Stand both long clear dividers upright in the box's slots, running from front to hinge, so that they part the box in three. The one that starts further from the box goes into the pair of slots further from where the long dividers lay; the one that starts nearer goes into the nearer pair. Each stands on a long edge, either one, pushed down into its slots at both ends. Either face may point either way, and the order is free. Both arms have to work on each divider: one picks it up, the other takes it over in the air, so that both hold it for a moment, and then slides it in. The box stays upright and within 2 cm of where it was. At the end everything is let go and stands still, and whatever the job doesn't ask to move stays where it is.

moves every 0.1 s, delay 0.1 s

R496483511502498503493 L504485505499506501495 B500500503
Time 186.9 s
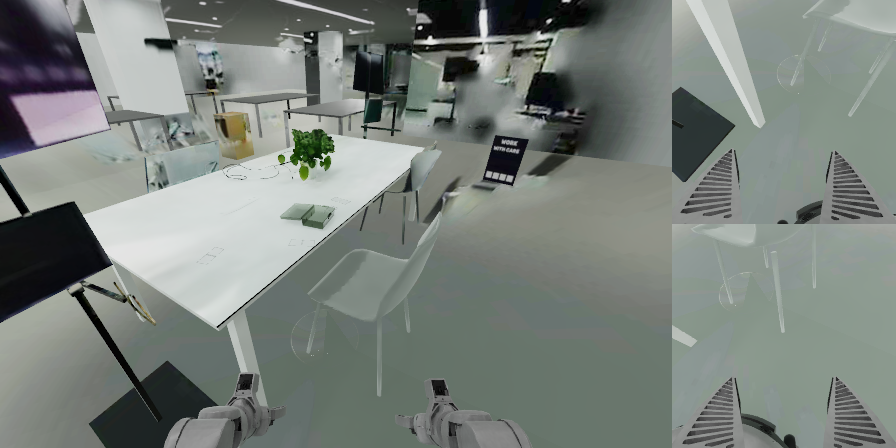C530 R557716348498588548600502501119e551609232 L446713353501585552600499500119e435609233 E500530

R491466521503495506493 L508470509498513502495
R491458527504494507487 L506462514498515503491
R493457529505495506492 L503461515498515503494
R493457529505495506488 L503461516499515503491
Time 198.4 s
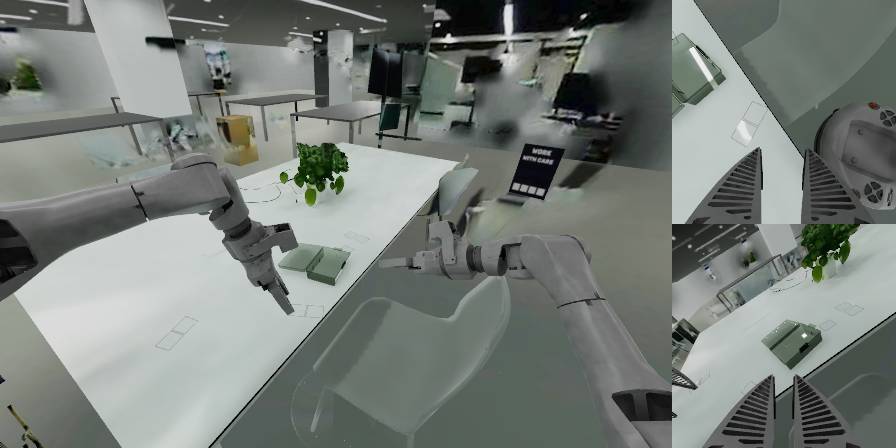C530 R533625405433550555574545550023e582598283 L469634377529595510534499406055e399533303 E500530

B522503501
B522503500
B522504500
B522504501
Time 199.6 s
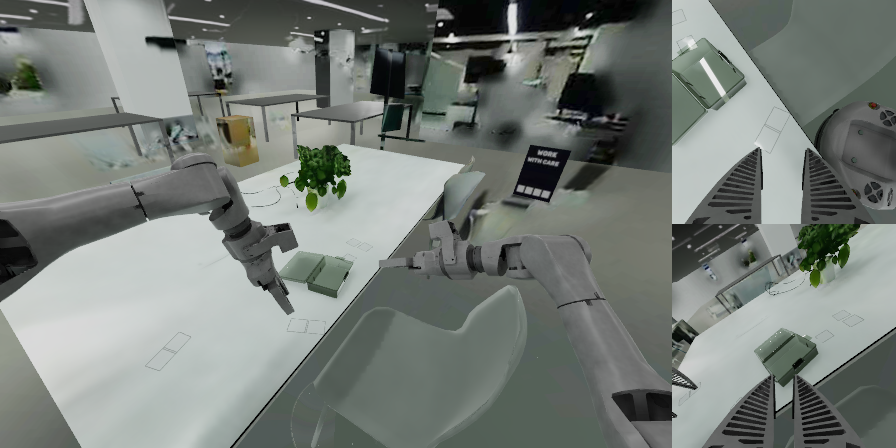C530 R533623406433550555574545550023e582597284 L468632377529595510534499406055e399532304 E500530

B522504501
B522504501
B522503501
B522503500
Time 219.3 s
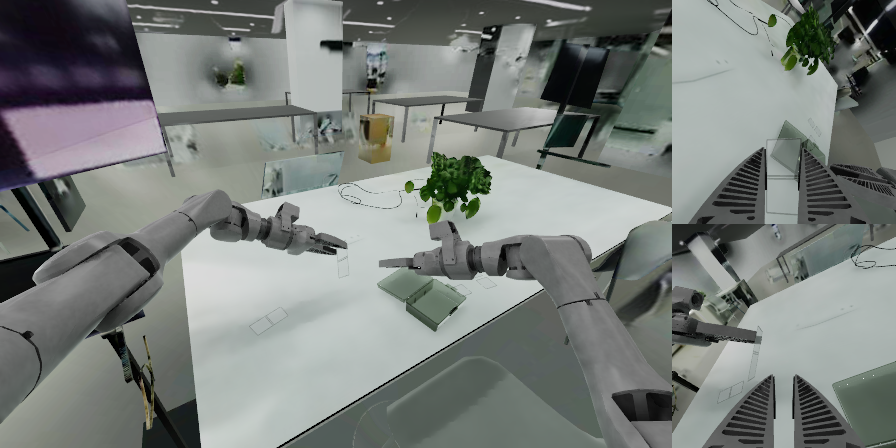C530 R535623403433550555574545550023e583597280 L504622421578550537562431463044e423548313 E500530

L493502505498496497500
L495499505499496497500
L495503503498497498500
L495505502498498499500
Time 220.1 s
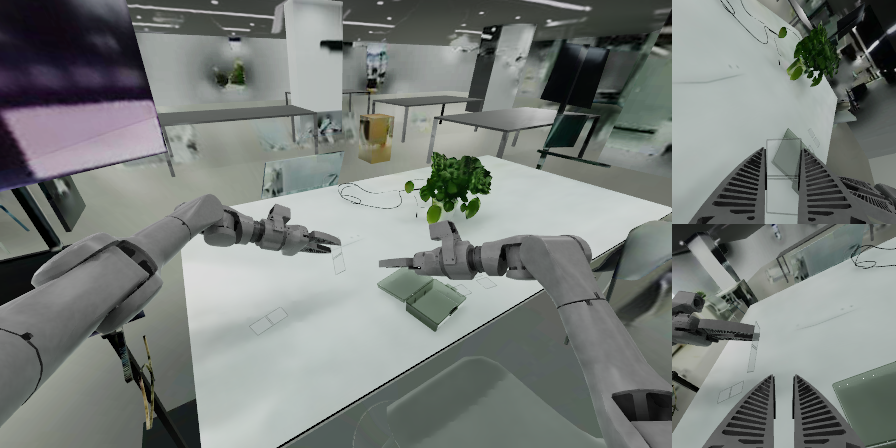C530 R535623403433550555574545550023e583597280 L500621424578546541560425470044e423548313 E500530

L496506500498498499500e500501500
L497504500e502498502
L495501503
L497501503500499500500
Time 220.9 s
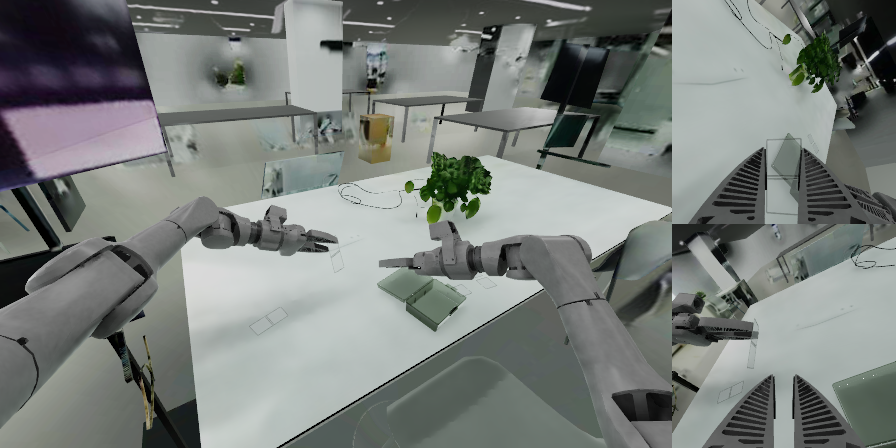C530 R535623403433550555574545550023e583597280 L497621425578544544558423475044e421549312 E500530

L497503502499499500500
L497501503500499500500
L497502502500498500500
L497502502
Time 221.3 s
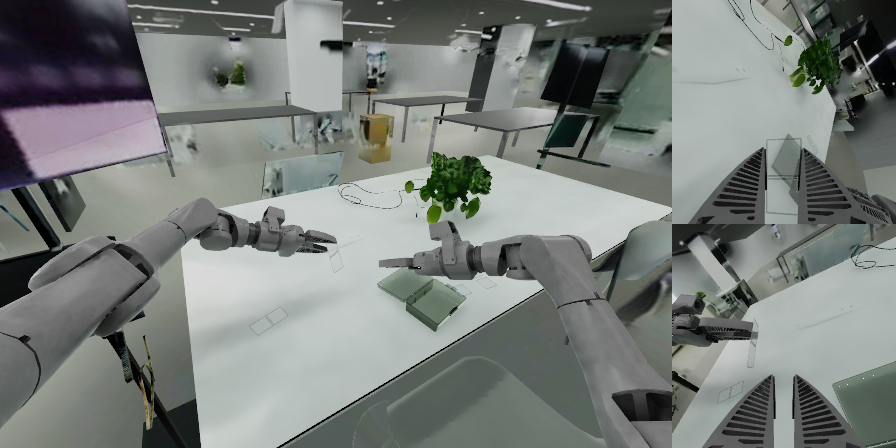C530 R535623403433550555574545550023e583597280 L497621426578544545558422476044e422549312 E500530

L497506500499499500500e501500501
L498505500
L498500502
L499500501
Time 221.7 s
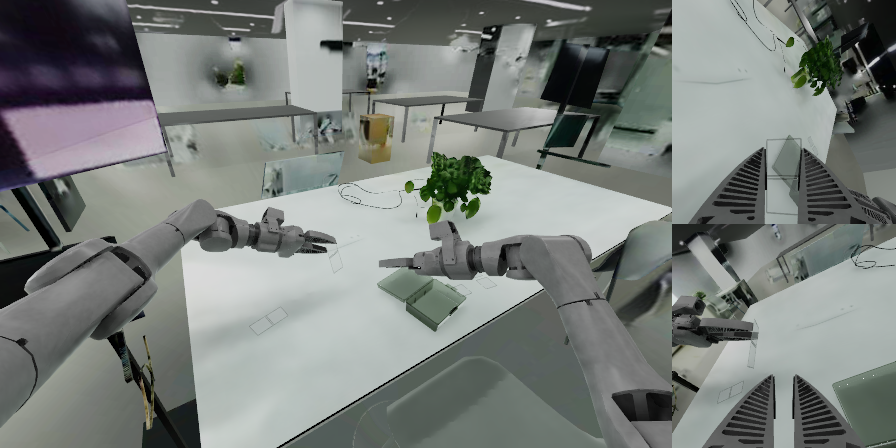C530 R535623403433550555574545550023e583597280 L496622426578544545558422477044e421550312 E500530

hold
L499502501
L499503500
L500502500
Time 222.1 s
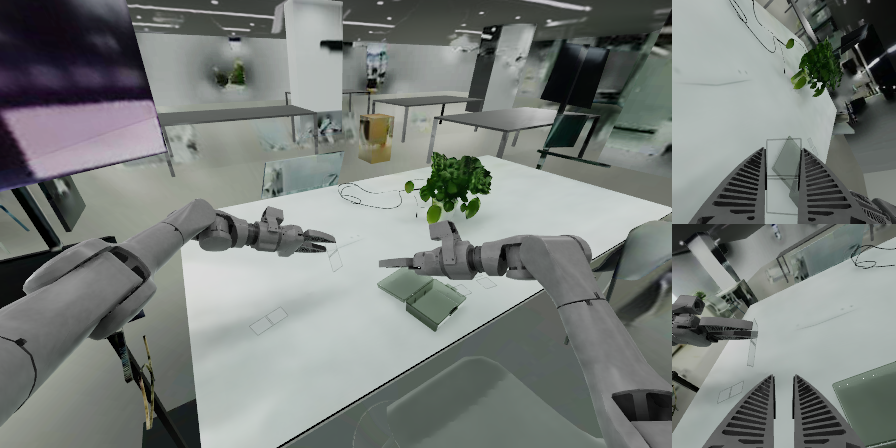C530 R535623403433550555574545550023e583597280 L496621426578544546558422477044e421550312 E500530

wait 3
R497498501501499500500e501499501
R487493505503498499500e503498502
R473486510506497498500e505496504
R465480515508497498500e508494505
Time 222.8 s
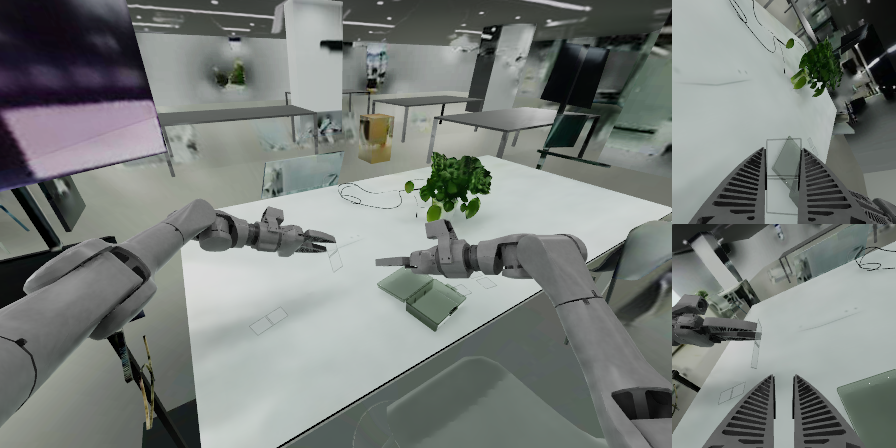C530 R529621404432549555574542553023e584596281 L496621426578544545558422477044e421550312 E500530

R459476516509497499500e510492506
R460477516509499500500e513491506
R464482515506501502500e514491505
R472489513503504503500e515490505
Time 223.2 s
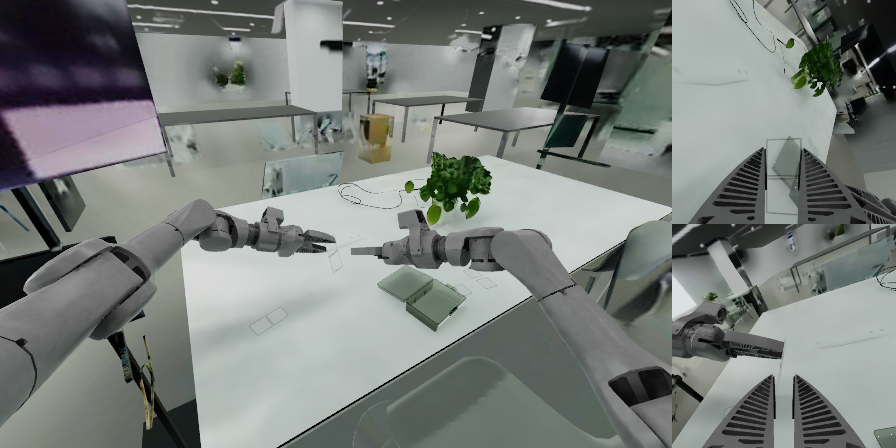C530 R512614408430543557572538559023e587593282 L496622426578544545558422477044e421550312 E500530

R482496513500507503500e515490503
R492504511498508502500e515491503
R499508509496508502500e513492502
R504509507496508501500e510493501
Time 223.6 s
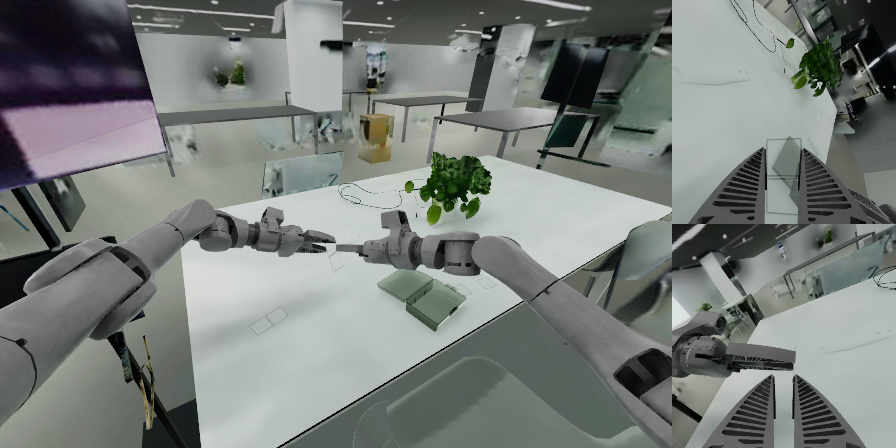C530 R504615412434541562575542552023e593590283 L496622426577544545558422477044e421550312 E500530

R506507505498505500500e507496501
R503501503e503498501
R500499501
hold
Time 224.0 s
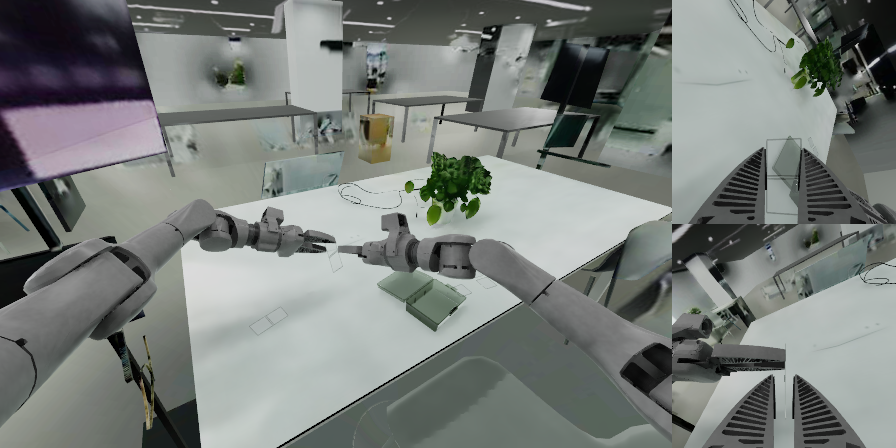C530 R506617413437543565577544546023e594589284 L496622426577544545558422477044e421550312 E500530

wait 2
R493505508499501501500e491501506
R479516526e473501519
R467522536e458498528
R467513529e463496524
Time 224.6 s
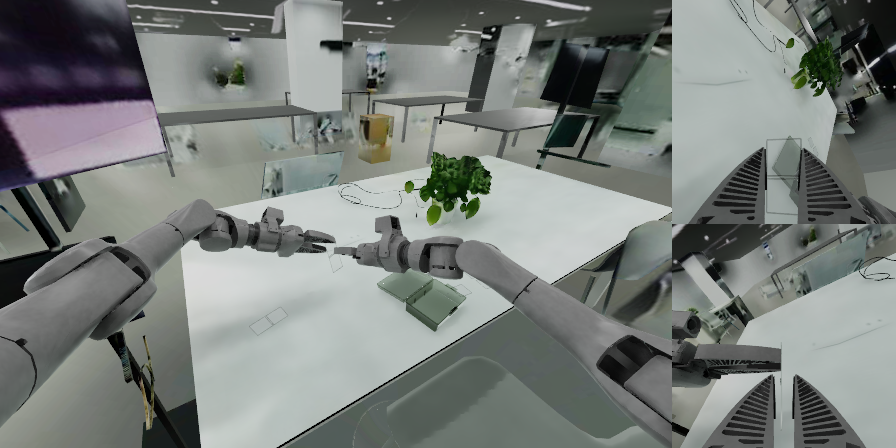C530 R501623419438544565578544545023e590589287 L496622426577544545558422477044e421550312 E500530

R481501514e481497513
R494497505
R499499502
hold
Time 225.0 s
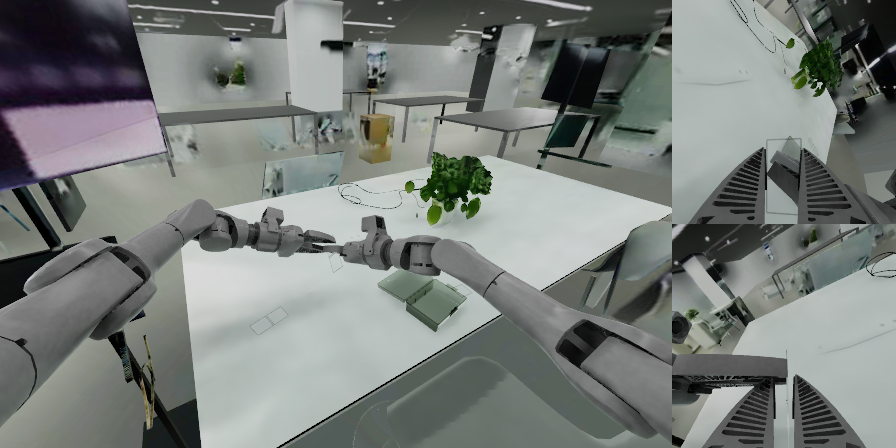C530 R494625424437543565577545545023e582588292 L496622426577544545558422477044e421550312 E500530

hold
hold
R500500500501499499477
R500500500500499499477
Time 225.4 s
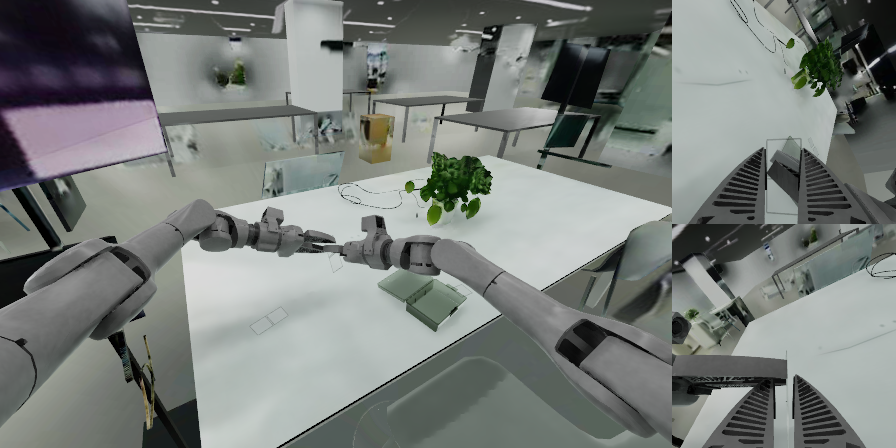C530 R494625424437543565577545545015e582588292 L496622426577544545558422477044e421550312 E500530

R500500500500500500494
R498499499
R498499499
hold
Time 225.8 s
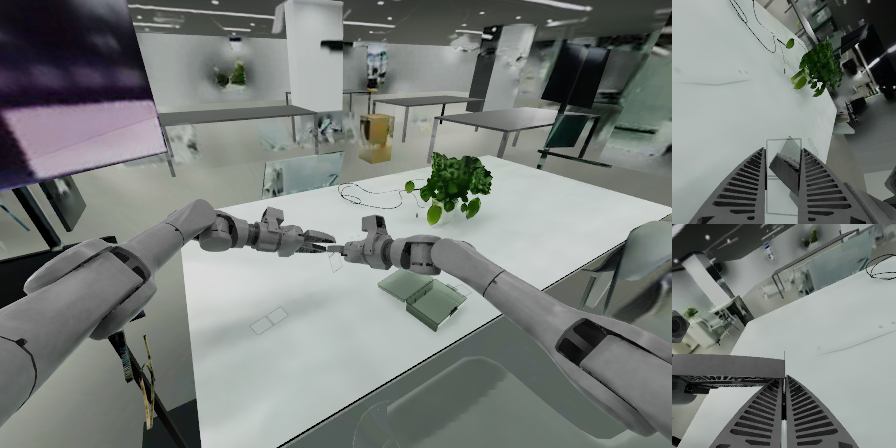C530 R495625425438543565578544545001e582588292 L496622426578544545558422477044e421550312 E500530

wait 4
L500501500500500500514
L500501500500500500514
L500500500500500500508
hold
hold
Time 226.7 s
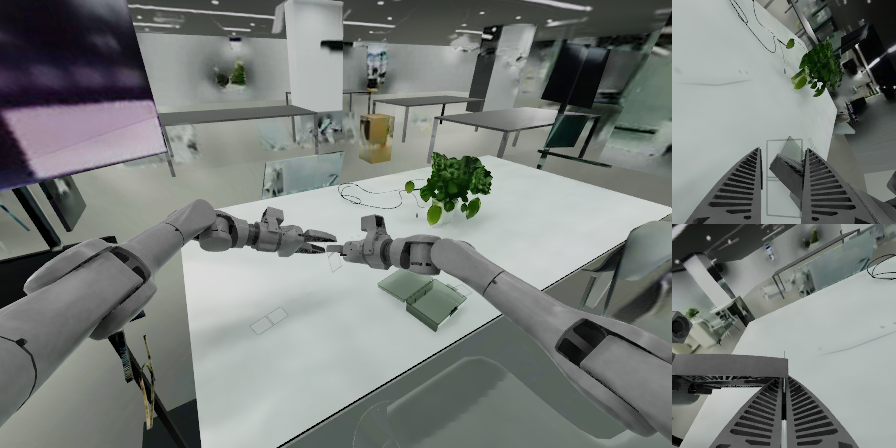C530 R494624424437543565577544546001e582588292 L496622426577544546558422477056e421550312 E500530

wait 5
R506504499500498497499e504497502
R523513494502493490499e517491503
R551528487502489480499e532482503
R584539481500487472499e544474501
R612542476497487468499e549468498
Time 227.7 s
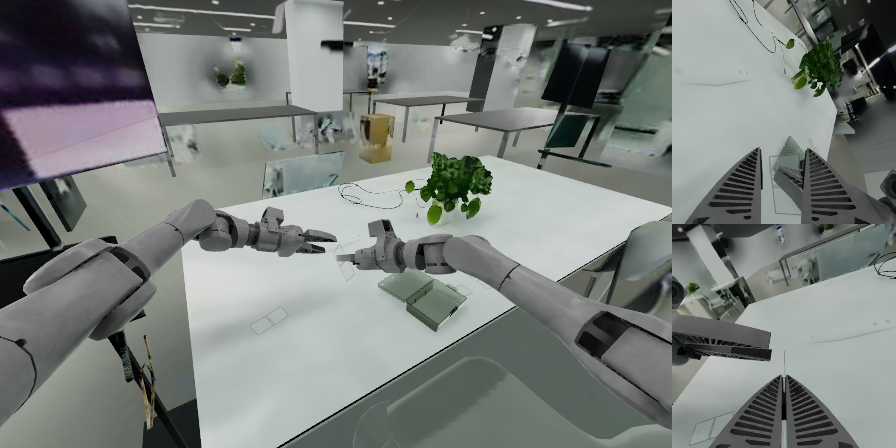C530 R511635418440556556577525558001e592582292 L496622426577544546558422477056e421550312 E500530

R631540471493491469499e549465494
R634531469491496472499e544466490
R618518471491499478499e535472489
R578506481494501486499e521481493
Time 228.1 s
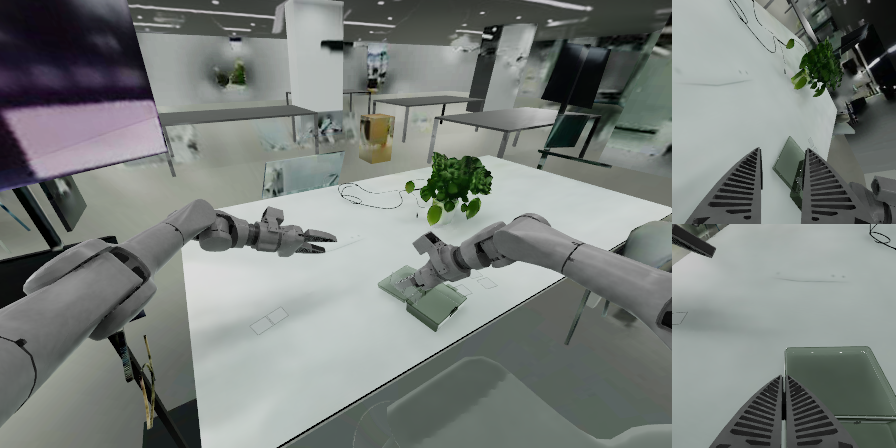C530 R554649406458580544576504564001e607572290 L496622426577544546558422477056e421550312 E500530

R535501493497501494499e509491497
R510500498
R505500501
R504501500
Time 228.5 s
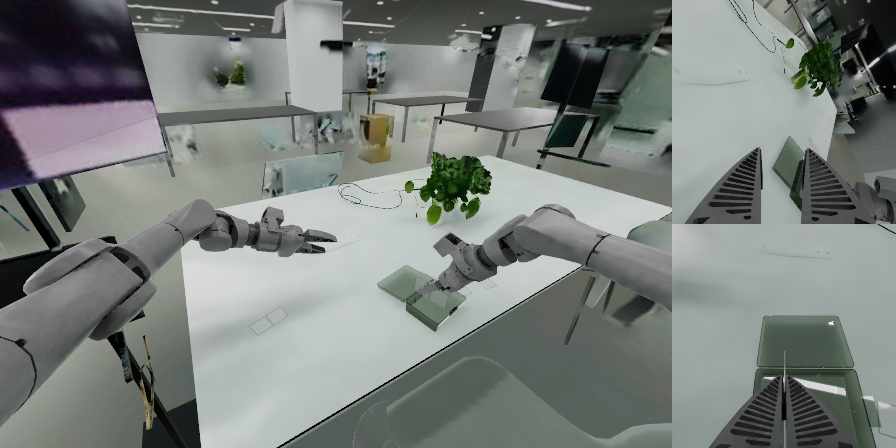C530 R567650403465584541577501564001e612568289 L496622426577544546558422477056e421550312 E500530

R505501500
R505501500
R503501500
R502501500
hold
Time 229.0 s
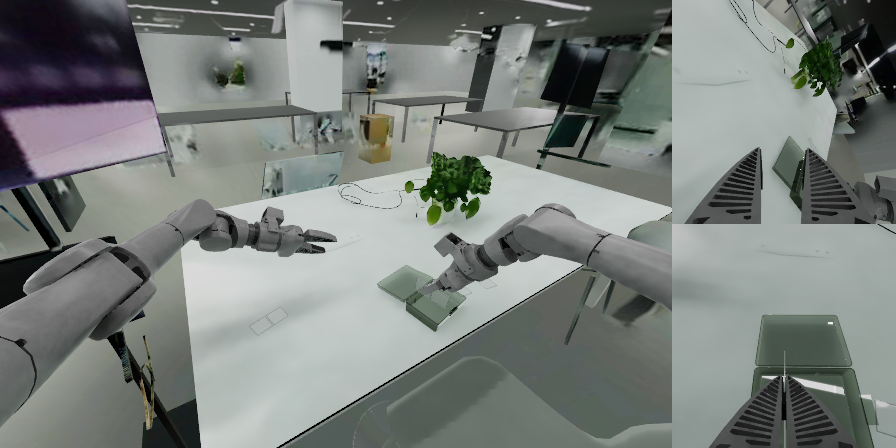C530 R568650403466585541577500564001e612568289 L496622426577544546558422477056e421550312 E500530

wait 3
R501501500
R501502500
R501503500
R501503500
R500503500
R500503500
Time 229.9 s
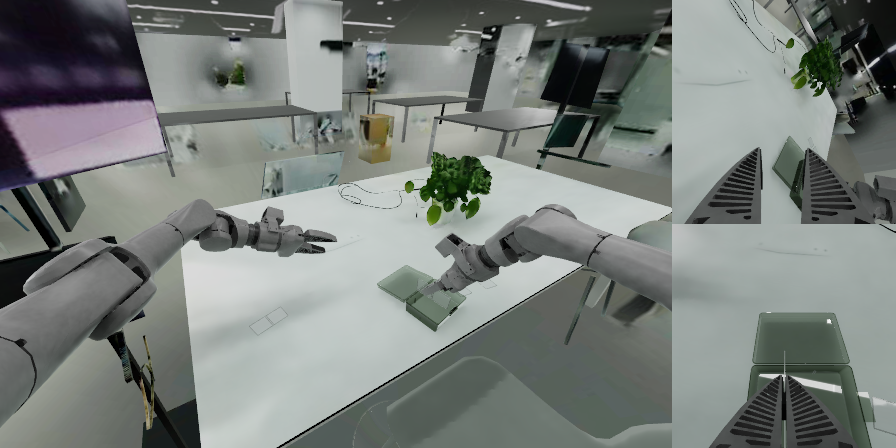C530 R569650403466585541577500564001e612568289 L496622426577544546558422477056e421550312 E500530

R499503500
R499503499
R499504499
R499504499
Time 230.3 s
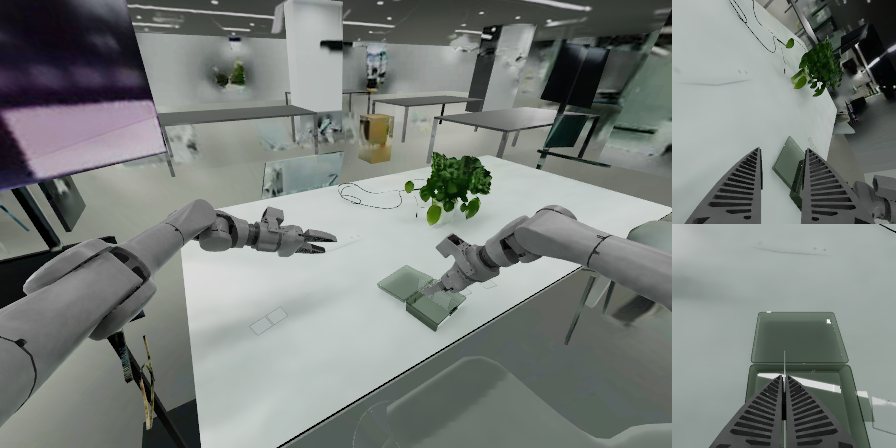C530 R569651403466585541577500564001e612568289 L496622426577544546558422477056e421550312 E500530

R500504499
R499504499
R500504499
R499504499
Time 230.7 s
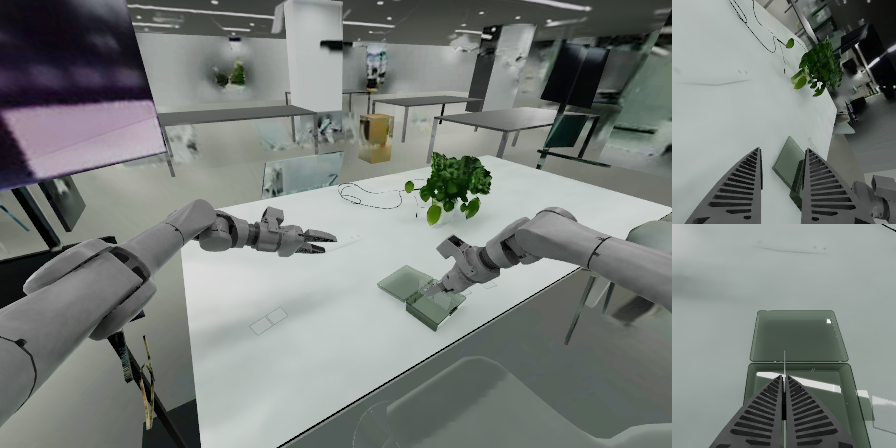C530 R570652403466585541577500564001e612568288 L496622426577544546558422477056e421550312 E500530

R499504499
R498504499
R498504499
R498505500
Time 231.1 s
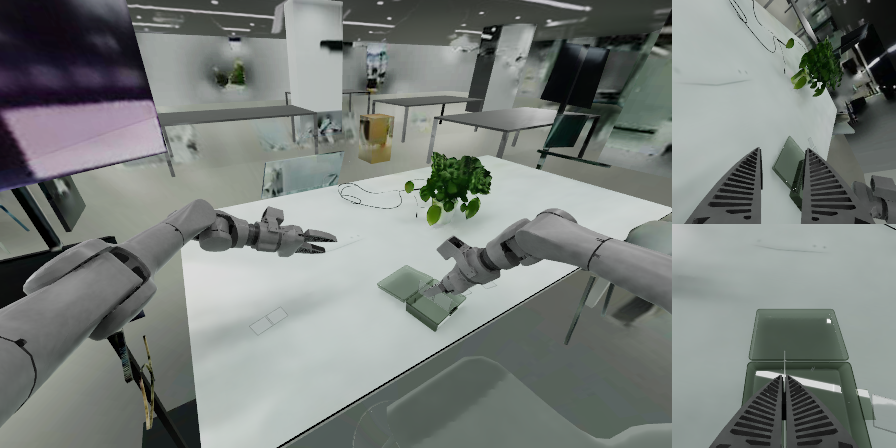C530 R570653403466585541577500564001e612568288 L496622426577544546558422477056e421550312 E500530

R498505500
R497504499
R498504499
R498504499
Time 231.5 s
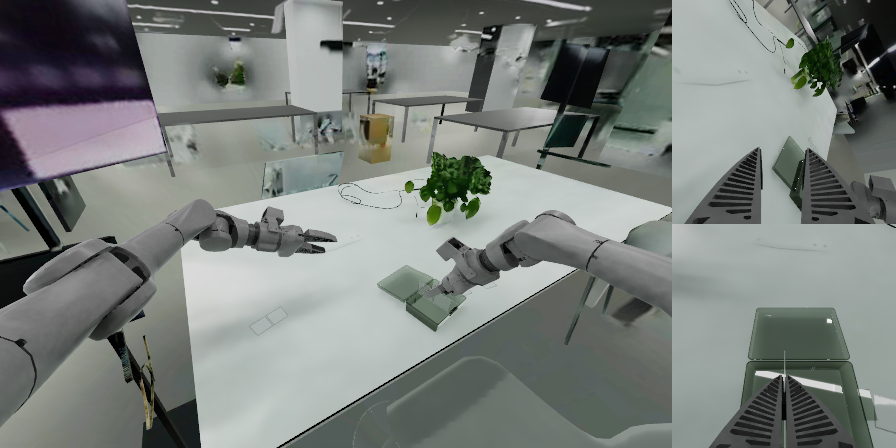C530 R570654403466585541577500564001e611569288 L496622426577544546558422477056e421550312 E500530

R498504499
R498505499
R498505500
R498505499
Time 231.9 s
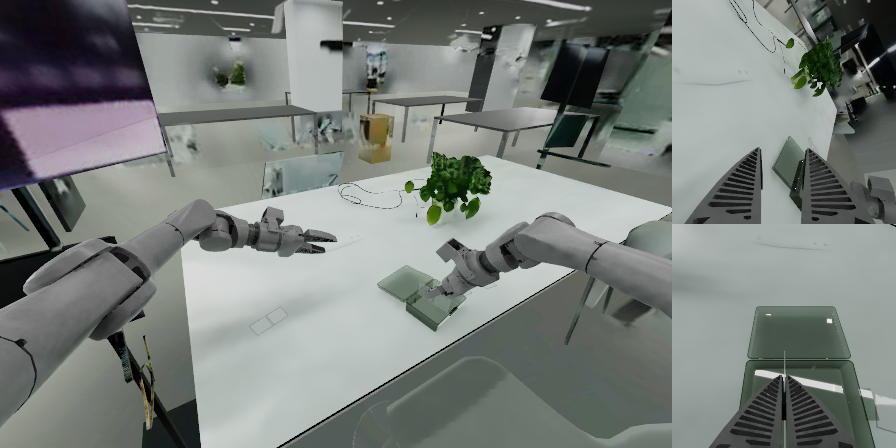C530 R570655403466585541577500564001e611569288 L496622426577544546558422477056e421550312 E500530

R497504499
R498504499
R498504500
R498505500
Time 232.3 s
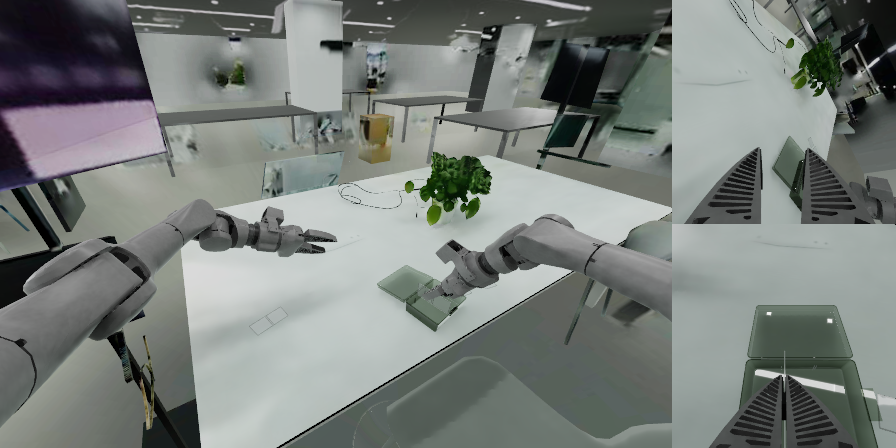C530 R570656403466585541577500564001e611570288 L496622426577544546558422477056e421550312 E500530

R498505500
R498504499
R498504499
R498504499
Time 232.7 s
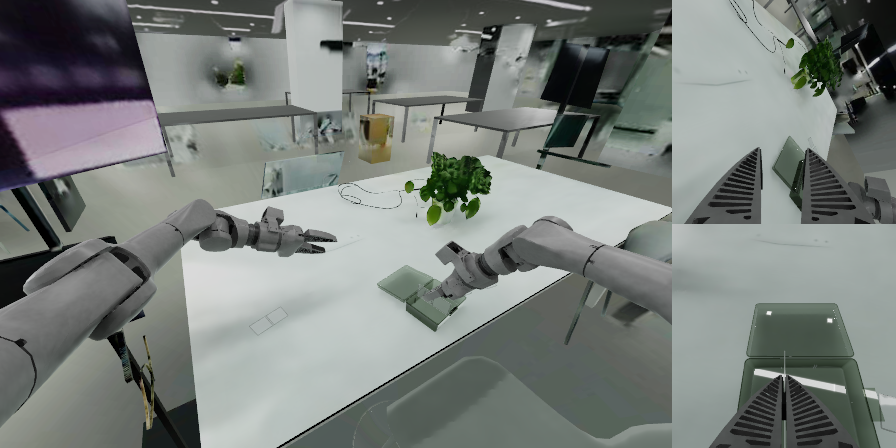C530 R570657403466585541577500564001e611570288 L496622426577544546558422477056e421550312 E500530

R498504500
R498504500
R498504500
R499503500
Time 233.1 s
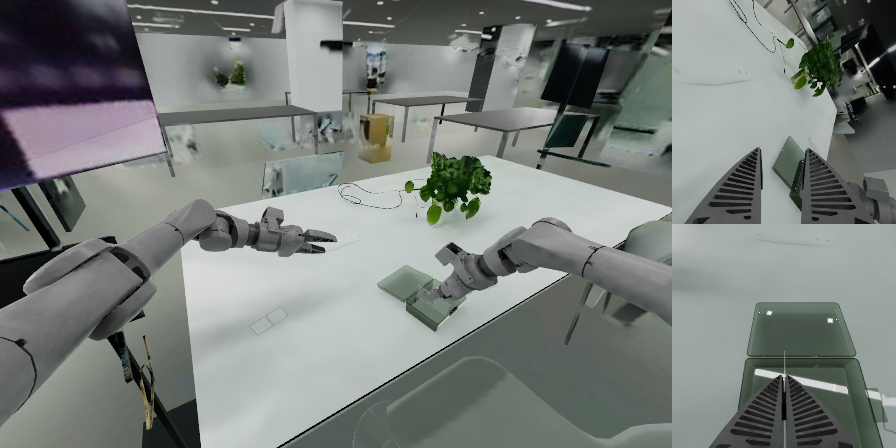C530 R570657402466585541577500564001e611570288 L496622426577544546558422477056e421550312 E500530

R499502500
R499502500
R499502500
hold
hold
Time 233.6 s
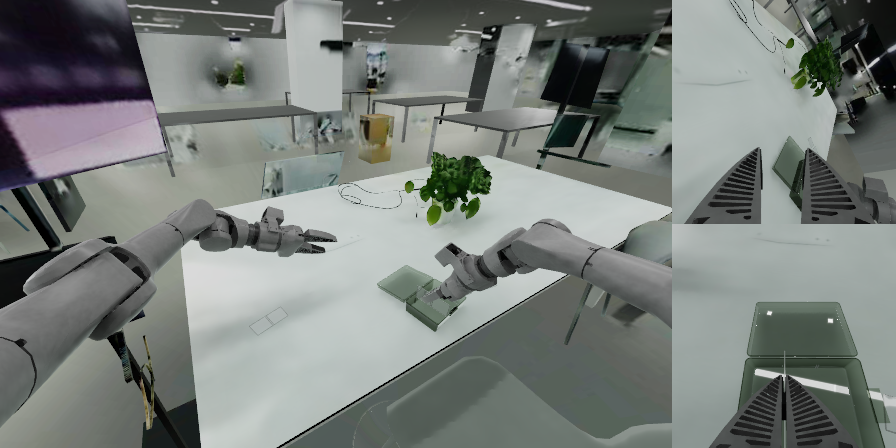C530 R570658402466585541577500564001e610571288 L496622426577544546558422477056e421550312 E500530

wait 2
R500501500
R500502500
R501503499
R501502499
R501502500
R500502500
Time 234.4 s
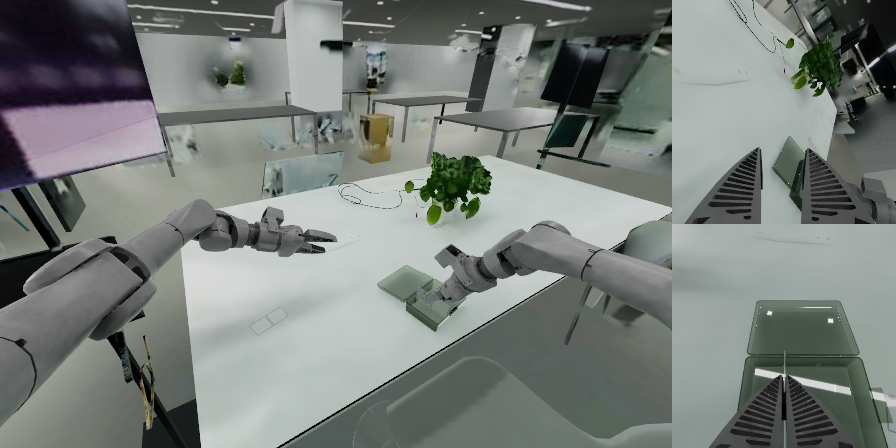C530 R570659402466585541577500564001e610571288 L496622426577544546558422477056e421550312 E500530

hold
hold
R498501499
R498501499
R498501498
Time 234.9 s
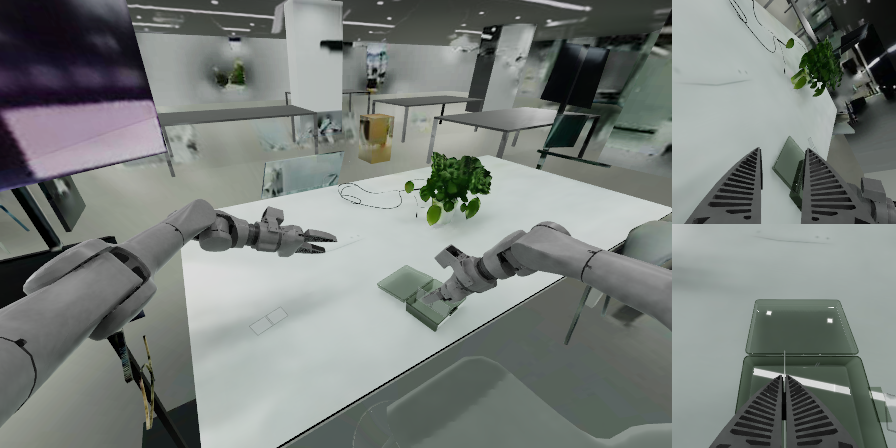C530 R570659402466585541577500564001e610571288 L496622426577544546558422477056e421550312 E500530

R498501498
R498501498
R497501497
R497502497
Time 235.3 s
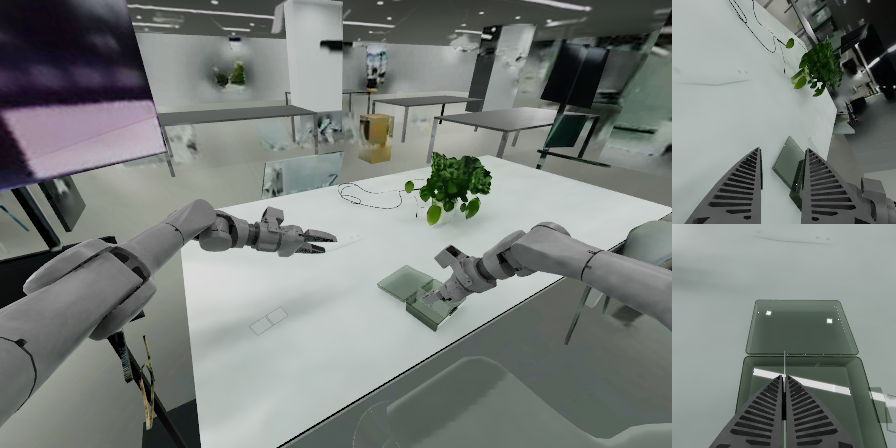C530 R570659402466585541577499564001e610571287 L496622426577544546558422477056e421550312 E500530

R497502497
R497502497500501501499
R500500500500500500499
R500500500
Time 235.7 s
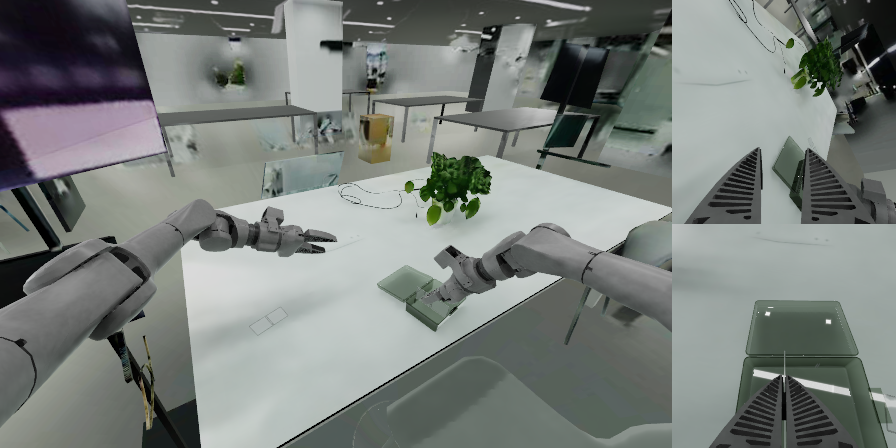C530 R570659403466584542577499564001e611571287 L496621426577544546558422477056e421550312 E500530

hold
hold
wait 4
R500500500499501499499
hold
